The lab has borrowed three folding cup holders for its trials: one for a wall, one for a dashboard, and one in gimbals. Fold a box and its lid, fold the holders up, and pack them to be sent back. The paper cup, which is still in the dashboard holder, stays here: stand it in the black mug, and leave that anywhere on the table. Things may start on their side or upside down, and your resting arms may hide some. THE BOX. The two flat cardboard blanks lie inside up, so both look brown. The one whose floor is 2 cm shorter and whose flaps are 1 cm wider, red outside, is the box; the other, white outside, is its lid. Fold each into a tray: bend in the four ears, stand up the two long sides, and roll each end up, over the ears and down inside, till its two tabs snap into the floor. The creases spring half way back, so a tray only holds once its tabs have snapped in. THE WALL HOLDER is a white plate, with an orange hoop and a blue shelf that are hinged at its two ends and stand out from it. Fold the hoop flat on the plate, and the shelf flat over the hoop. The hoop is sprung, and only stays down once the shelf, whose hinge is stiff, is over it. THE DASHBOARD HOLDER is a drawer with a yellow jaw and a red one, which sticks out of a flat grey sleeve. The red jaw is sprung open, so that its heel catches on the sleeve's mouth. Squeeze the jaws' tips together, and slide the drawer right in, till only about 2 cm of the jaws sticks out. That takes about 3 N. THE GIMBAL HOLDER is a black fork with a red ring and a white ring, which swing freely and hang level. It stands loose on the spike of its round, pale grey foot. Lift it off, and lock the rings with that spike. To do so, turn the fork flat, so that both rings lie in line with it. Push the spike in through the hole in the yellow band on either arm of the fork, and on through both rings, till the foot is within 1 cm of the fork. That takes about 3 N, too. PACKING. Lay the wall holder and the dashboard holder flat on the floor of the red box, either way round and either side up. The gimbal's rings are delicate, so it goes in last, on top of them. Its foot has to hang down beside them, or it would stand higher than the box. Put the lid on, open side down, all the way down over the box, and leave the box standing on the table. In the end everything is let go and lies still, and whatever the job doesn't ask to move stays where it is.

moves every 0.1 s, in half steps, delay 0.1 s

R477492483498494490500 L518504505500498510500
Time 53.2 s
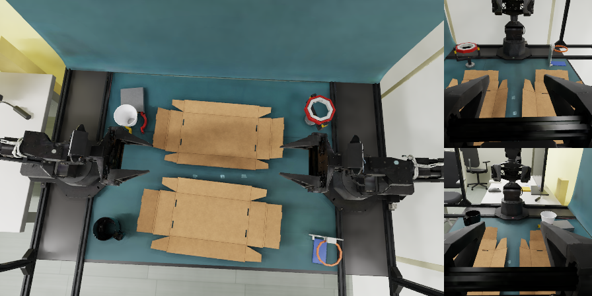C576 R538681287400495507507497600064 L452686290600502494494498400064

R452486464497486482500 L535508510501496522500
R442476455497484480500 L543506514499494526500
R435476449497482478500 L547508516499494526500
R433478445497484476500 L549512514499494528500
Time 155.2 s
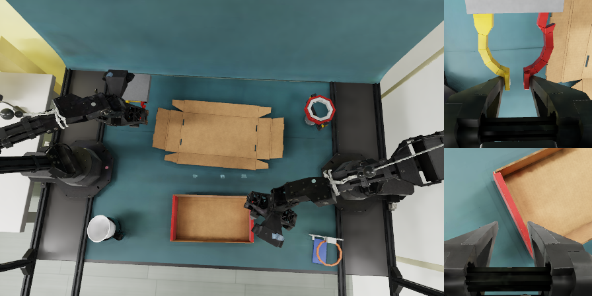C576 R528735249468589468413486547033 L428726329506599513599496489027

R506500500486526509500 L567476479502530496490
R506500500484528509500 L571476474502532496490
R506500498484524509500 L565480473502528496490
R506502496486524509505 L562482465502528498490
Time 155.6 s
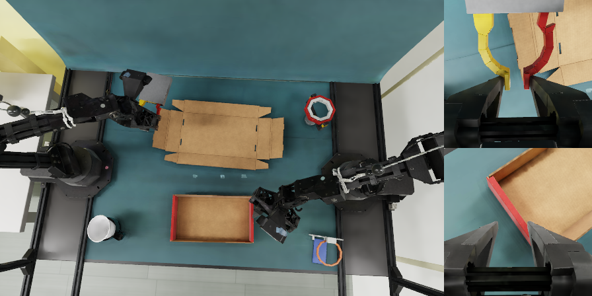C576 R529734249458584466422486561033 L439721326511598514595493470027

R508502496487526511505 L566482461502532498490
R508502494486522509500 L560484463500530498490
R510504494486524509500 L560488457500530498490
R512506495486526509500 L562488451500532500490
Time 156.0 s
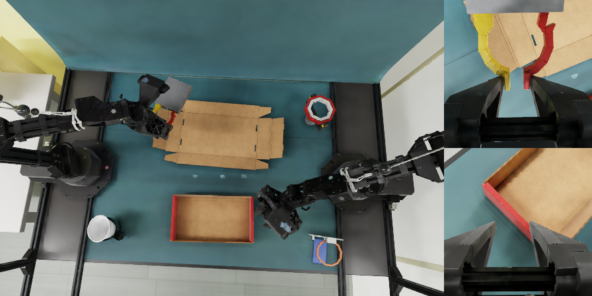C576 R530734249448578466433487573038 L450717321516598513588492454027

R510506494488522507500 L556490451500530500490
R510504494486524507500 L553494443500530500490
R512506495486526507500 L553494439500532500490
R510508498490524506500 L547496444500528500490
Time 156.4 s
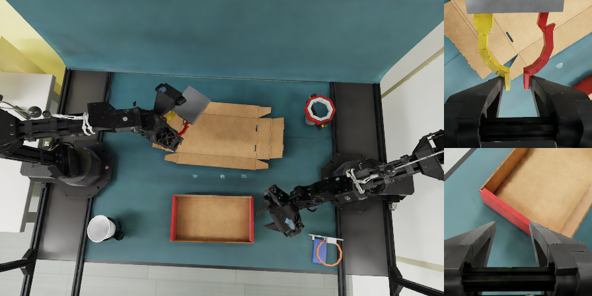C576 R531734249439572468446491584038 L460716313518598511578492438027

R510508498490524506505 L545498436500530500490
R512510497488526509505 L545502432500532502490
R512510497490522506500 L539502436500530502490
R512512497492520508500 L535504430500530502490
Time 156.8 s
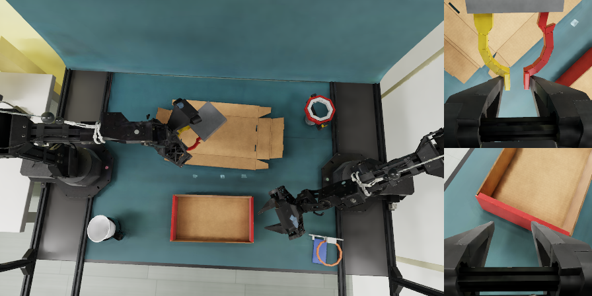C576 R532734249431567474462497593042 L468715303520598508565493424027

R512512499495522510500 L534506426500530502490
R512512497496520508500 L531506430500528502490
R514518497498524506505 L526508425500530504490
R516520501498528504505 L524512421500532504490
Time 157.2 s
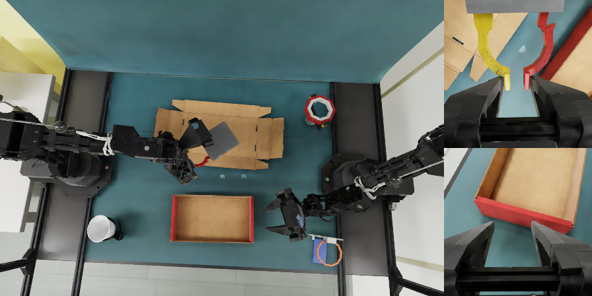C576 R534735249424562481476500597043 L473717292519598505551495414027

R516520501498524504500 L518514423500530504490
R516520501502526504500 L514516419500530504490
R514522503504528506500 L512518417500530506490
R514522501506526506500 L510516423500528506490
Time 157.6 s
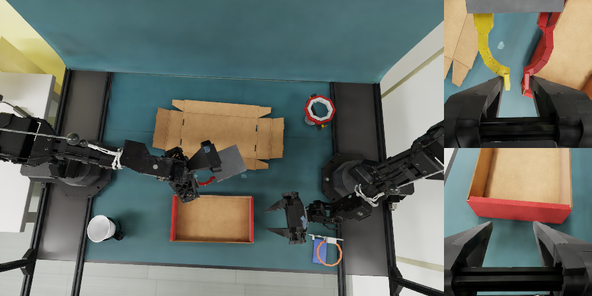C576 R536738250420560494494502600047 L477720280517598503534497406027

R502526500506514504500 L506520420500528506490
R490530498504504504500 L502522418500530506490
R482530495 L500520420500528504490
R480532497 L496522422500528504490
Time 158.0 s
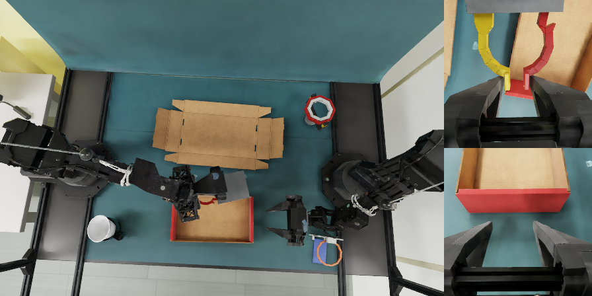C576 R537743250419559502503501600047 L478724267514599502517499401027

R480528497 L493522430500524506490
R482524497 L491520436500522506490
R484520497 L491514446500518504490
R488512497 L494508462500512502490
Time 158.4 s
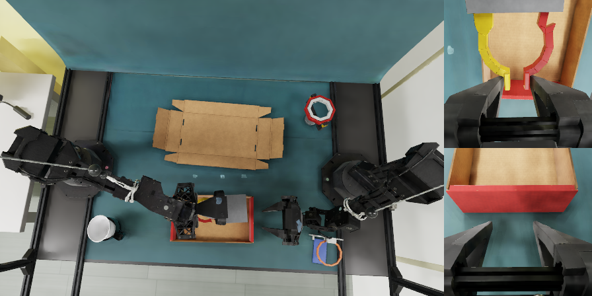C576 R534748250419559502503500600047 L477728256510599501502501400027

R486514497 L497510476498506500490
R482514495 L497514486
R482514497 L498518492
R484514497 L494518494
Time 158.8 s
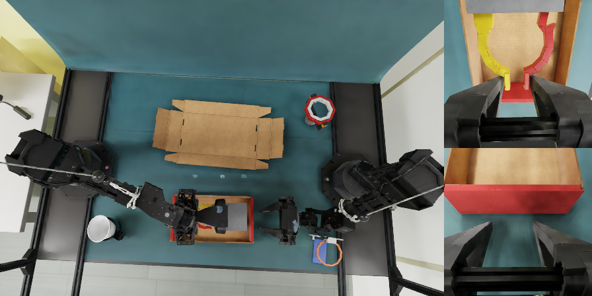C576 R532750250419559502503500600047 L478731253510599501498501400027

R484512497 L492520494
R484512497 L492520494
R484512497 L490520495
R488508499 L490516497
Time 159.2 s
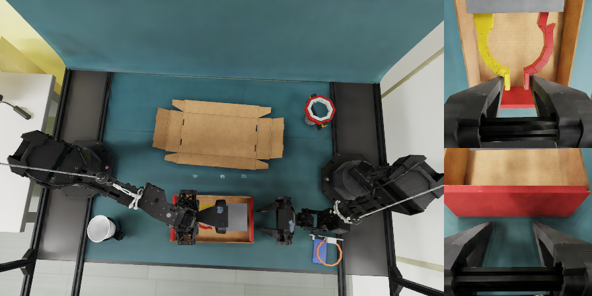C576 R530753250419558502502500600047 L478734253511599501498501400027

R492504496 L490510497
R494500496 L490506497
R496500498 L492502494
R496500498 L492502494
